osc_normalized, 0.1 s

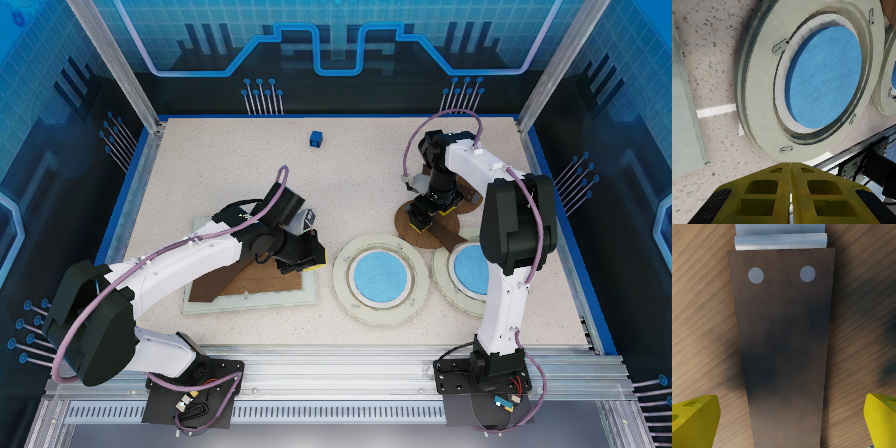R 368 -241 42, -11 -5 -99, 60 -80 -3, 73. L 213 39 119, 3 -60 -80, 8 -79 61, 0. Camera -108 4 844, 50 0 -87, 0 -100 0

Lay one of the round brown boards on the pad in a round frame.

[0.002, 0.001, 0.001, 0.000, 0.000, 0.000, -0.59, 0.000, 0.000, 0.000, 0.000, 0.000, 0.000, 1.00]
